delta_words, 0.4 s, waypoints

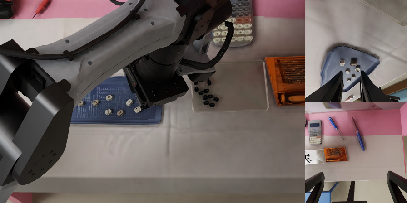R 360 532 281, 0 87 48, 100 2 -2, 98. L -39 803 297, -25 96 -14, 43 -1 -90, 29. Camera 835, -3 94 34, 100 3 0

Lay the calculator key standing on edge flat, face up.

R right 0 L right 7 away 2 tipaway 1 open 1
